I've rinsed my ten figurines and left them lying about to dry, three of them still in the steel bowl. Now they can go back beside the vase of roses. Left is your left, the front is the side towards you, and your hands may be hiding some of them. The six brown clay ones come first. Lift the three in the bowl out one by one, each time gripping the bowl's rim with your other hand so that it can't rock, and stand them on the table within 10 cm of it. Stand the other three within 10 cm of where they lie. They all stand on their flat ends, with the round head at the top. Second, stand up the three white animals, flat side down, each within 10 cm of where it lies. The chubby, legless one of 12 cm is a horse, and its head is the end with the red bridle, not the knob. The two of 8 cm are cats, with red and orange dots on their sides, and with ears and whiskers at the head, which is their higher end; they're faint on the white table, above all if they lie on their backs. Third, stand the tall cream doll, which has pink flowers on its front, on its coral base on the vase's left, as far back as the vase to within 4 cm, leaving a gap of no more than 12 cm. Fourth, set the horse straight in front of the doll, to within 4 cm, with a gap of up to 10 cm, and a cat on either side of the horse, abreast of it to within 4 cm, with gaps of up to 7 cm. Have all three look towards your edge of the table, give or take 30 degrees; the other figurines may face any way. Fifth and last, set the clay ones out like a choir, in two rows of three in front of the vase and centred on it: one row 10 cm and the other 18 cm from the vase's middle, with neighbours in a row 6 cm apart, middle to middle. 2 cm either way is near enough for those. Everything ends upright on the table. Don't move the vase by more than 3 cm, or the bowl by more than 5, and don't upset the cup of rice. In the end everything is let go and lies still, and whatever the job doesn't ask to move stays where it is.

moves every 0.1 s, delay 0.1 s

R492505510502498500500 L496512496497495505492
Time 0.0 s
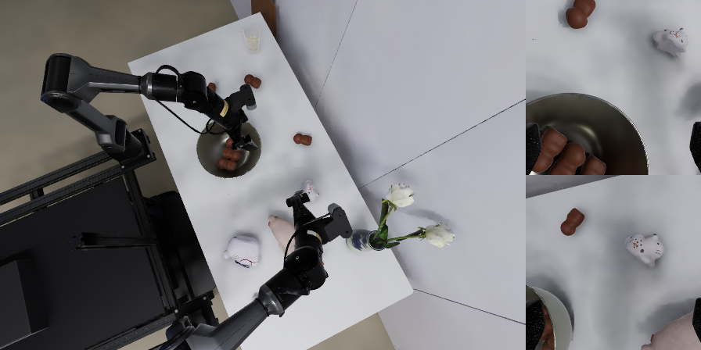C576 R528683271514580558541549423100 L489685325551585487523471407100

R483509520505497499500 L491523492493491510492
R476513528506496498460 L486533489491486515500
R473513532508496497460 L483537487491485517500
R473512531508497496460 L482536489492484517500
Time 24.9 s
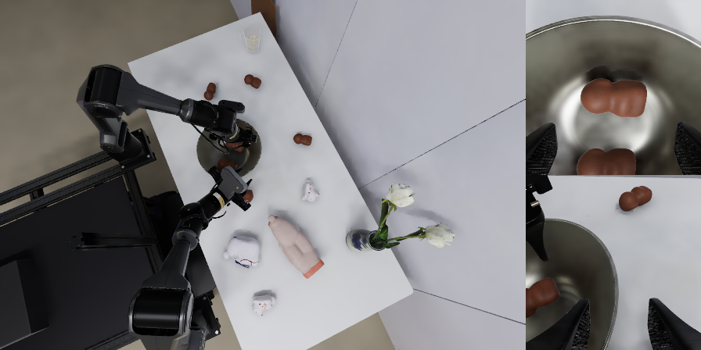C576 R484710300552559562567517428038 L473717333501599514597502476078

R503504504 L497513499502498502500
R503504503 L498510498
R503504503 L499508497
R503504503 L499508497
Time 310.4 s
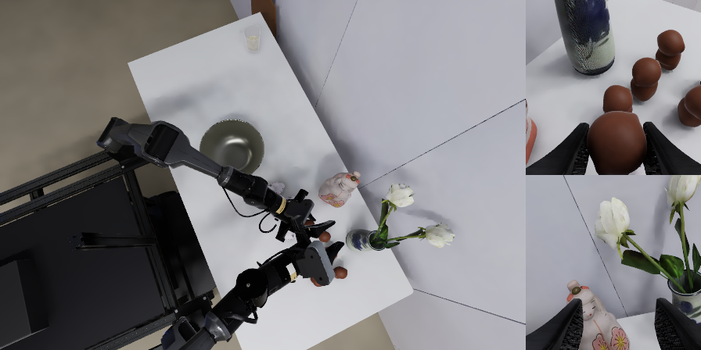C576 R540661254582531548539531413048 L534710258572558462450506414034

L495532460499508507490
L494535467500508506490
L493537472500507506490
L494530482500505503490
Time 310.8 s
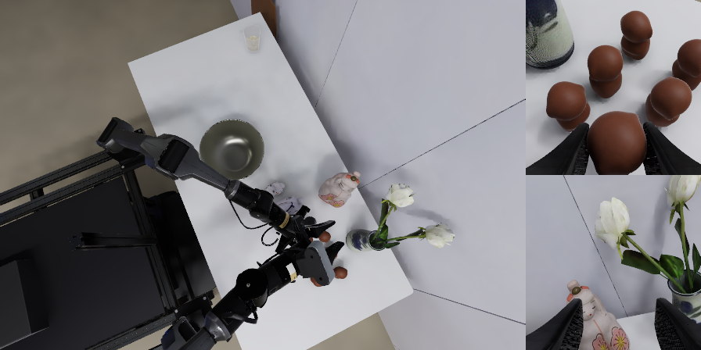C576 R540661254582531548539531413048 L533720247565563457443501418034

L496521489500502502490
L497513494
L499509495
L500508496
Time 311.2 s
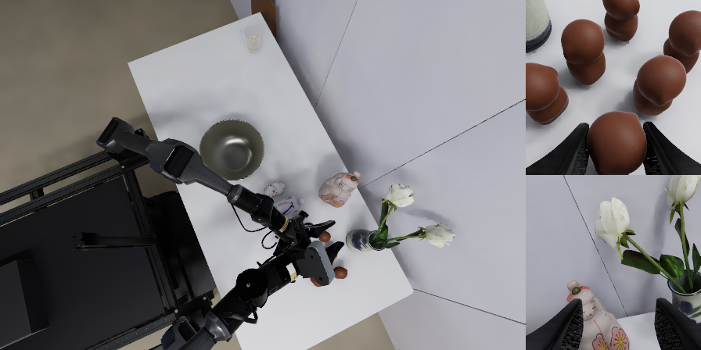C576 R540661254582531548539531413048 L532726245562565455441500419034

L500508496
L500506496499500499520
L500504496499500499520
L500503496500500499517
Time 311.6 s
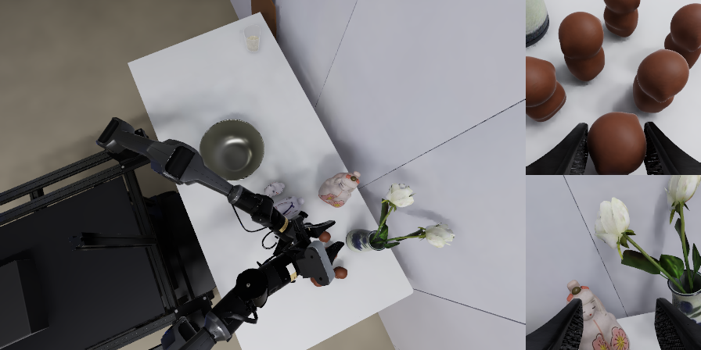C576 R540661254582531548539531413048 L532727245561565455441500419043

L499504497
L499504497
L498505496
L498505497
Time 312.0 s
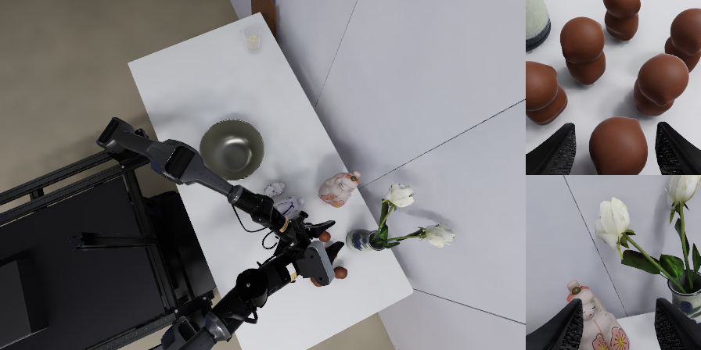C576 R540661254582531548539531413048 L532727244562564455441500419052

L496495500
L494485503
L490473507
L488460509
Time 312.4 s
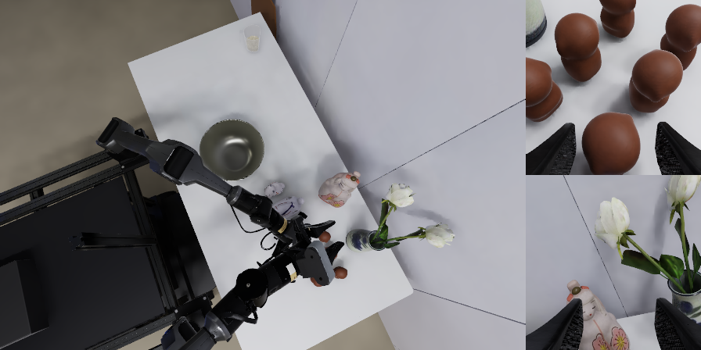C576 R540661254582531548539531413048 L531727244562565455441500419052

L491467507
L494481505
L495495503
L495502503
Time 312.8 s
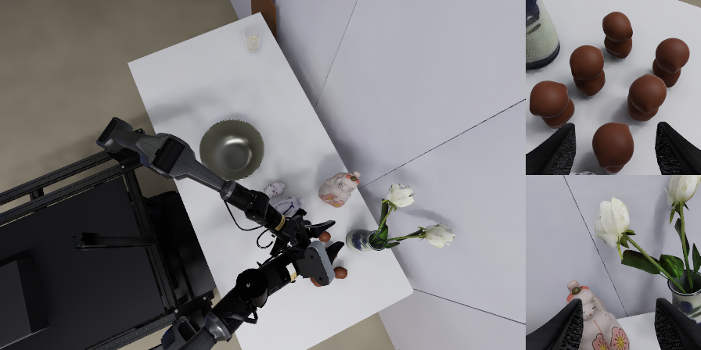C576 R540661254582531548539531413048 L530716246563563455441501419052

L496501503
L497499502
L498498502
L499498502
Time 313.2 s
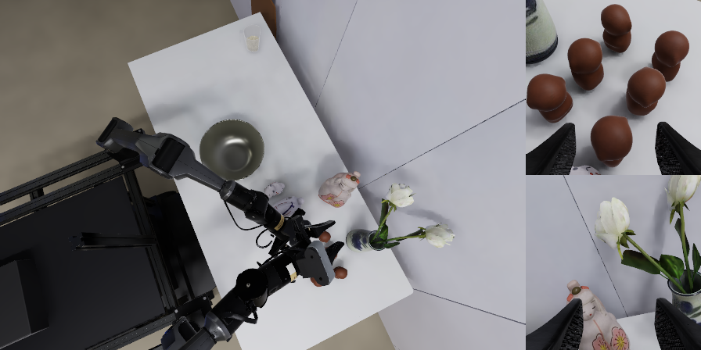C576 R540661254582531548539531413048 L529717246562564455441501419052

L500499502
hold
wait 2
R494490493501493502500 L489491505
R487480486502487504500 L477482508502500500500
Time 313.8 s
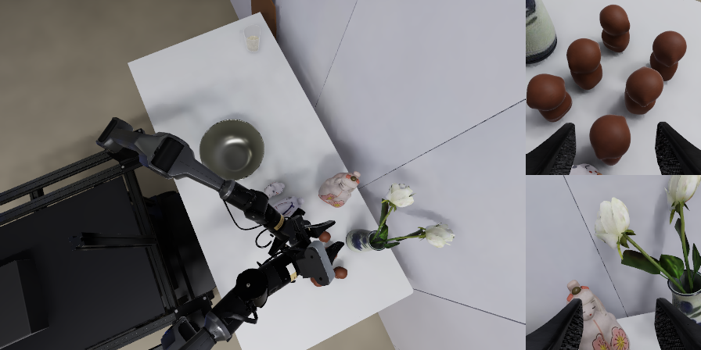C576 R540661254582531549540531414048 L528717246562565455441500419052

R482478483501486504540 L471474510502500500540
R479481485499487504540 L471467508502500498540
R480486486497490503539 L469467506502500498532
R487493490498494503520 L479478501501500498512
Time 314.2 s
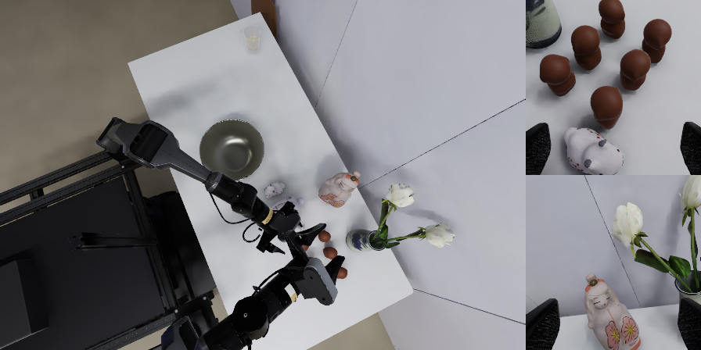C576 R534653249573533560550534421085 L518709251560568457441501419091

R487494489498496502508 L480478501
R486492487498497502500 L477476502499501498500
R483489484497497502500 L472470504
R487492489498498502500 L480476501499501497500
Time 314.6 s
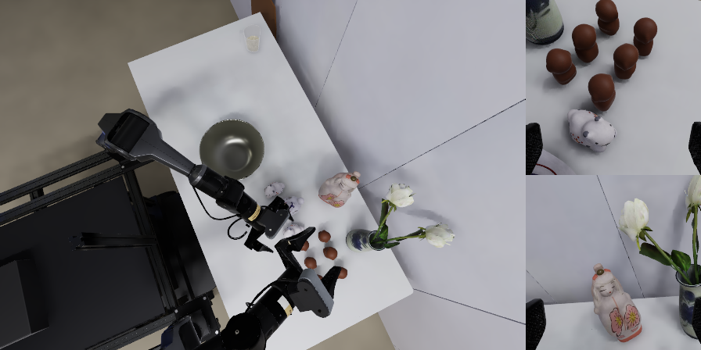C576 R530650245569536563554533423099 L510702253560568458441503419098

R487491489498500501500 L479476501498501498500
R487488488498501500500 L475476503498501498500
R486485486499502499500 L472473504497500499500
R490488489 L480479501497500499500
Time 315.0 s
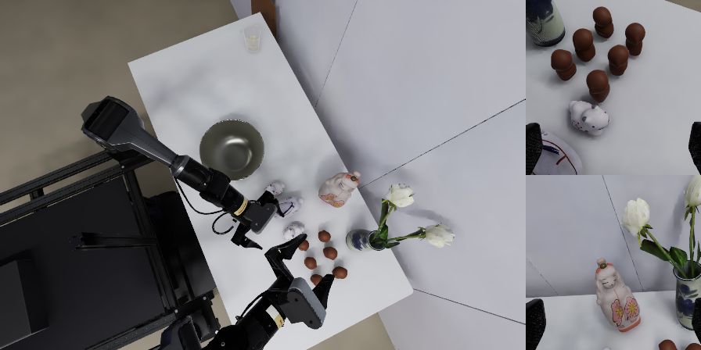C576 R525646242568537563555531423099 L503693256561567457441502420098

R492491488499504499500 L482483500
R492492487499505499500 L482487501
R492492486499506499500 L481488501499501500500
R493492489500505499500 L484489500
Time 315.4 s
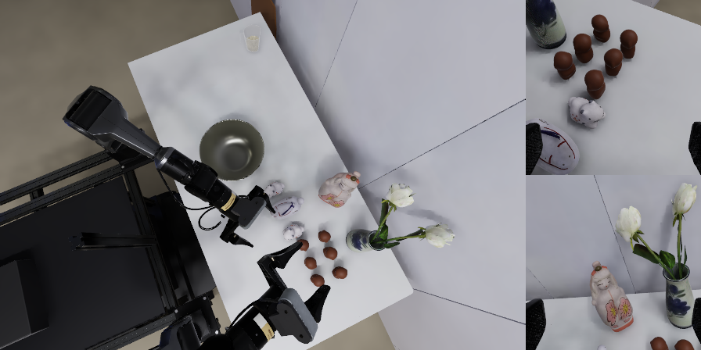C576 R522643238571537561553529420099 L498687257562565456441501419098

R495495493500503500500 L488493499
R497497493500505500500 L493497497
R498497493501505500500 L496500496
R499497491501507499500 L497501496
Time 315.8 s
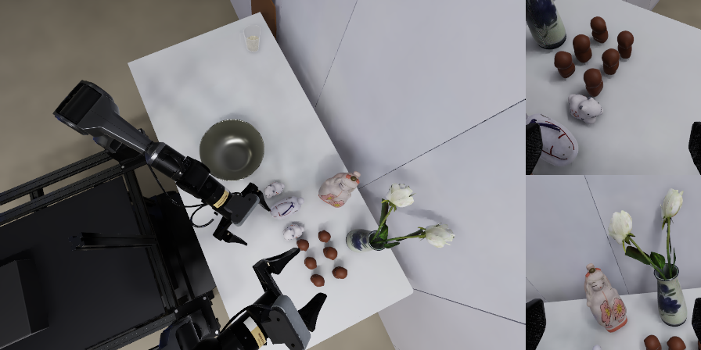C576 R520640234574536556549528417099 L494684258562564455441501419098

R500497491501507499500 L498501496
R502496493503508497500 L498501496
R504495493505509496500 L498500496
R503496496505506496500 L499501498
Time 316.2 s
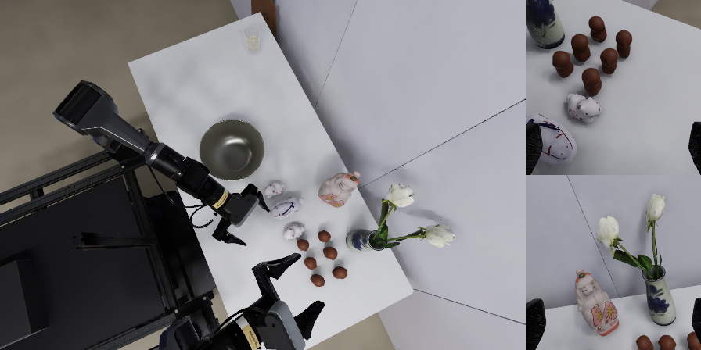C576 R520639231579535550542528414099 L493684258562564455441501419098

R502497499503503497500
R501499501
R501500502
R501500502
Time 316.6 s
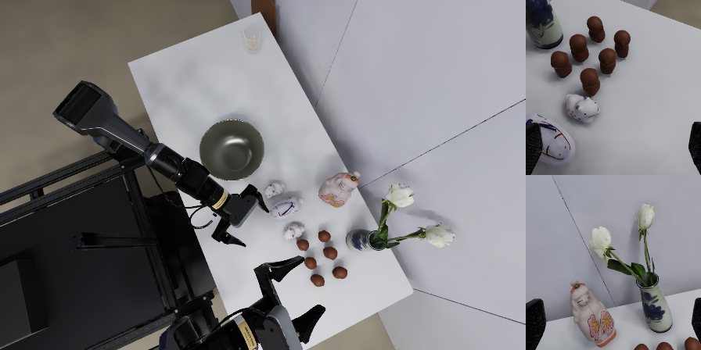C576 R520638230582532547538530413099 L493684258562564455441501420098

R500500502
hold
hold
hold
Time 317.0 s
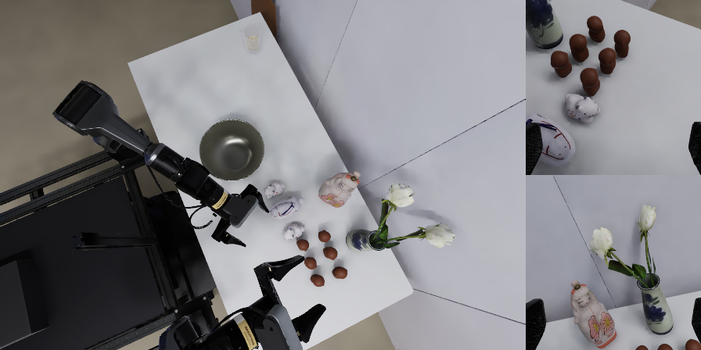C576 R520638231582531548539530413099 L493684258562564455441501420098

hold
hold
hold
hold
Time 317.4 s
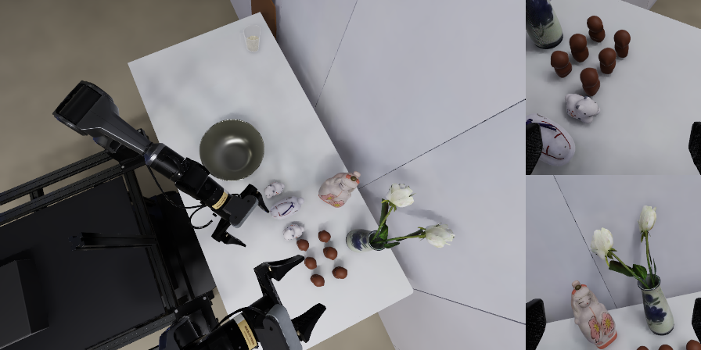C576 R520638231582531548539530413099 L493684258562564455441501420098

hold
hold
hold
hold
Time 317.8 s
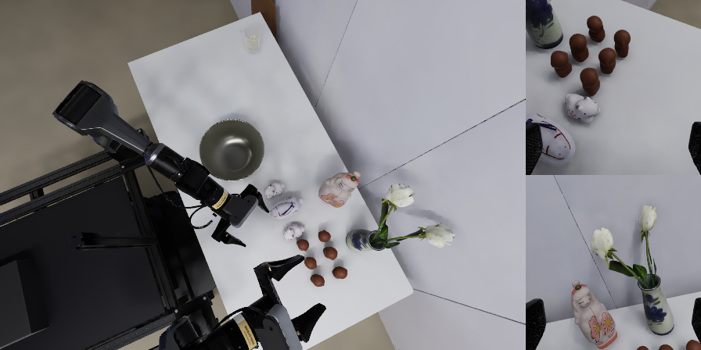C576 R520638231582531548539530413099 L493684258562564455441501420098

hold
hold
hold
hold
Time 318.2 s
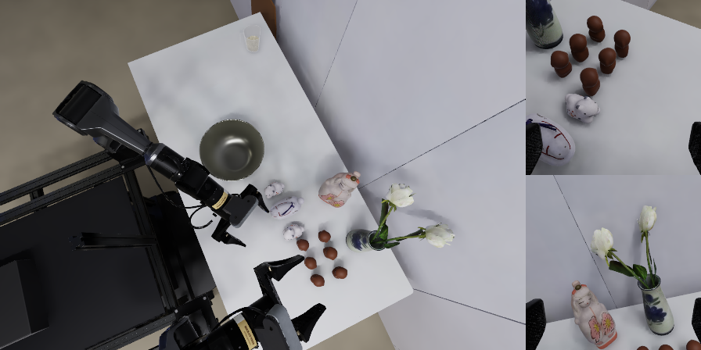C576 R520638231582531548539530413099 L493684258562564455441501420098

done
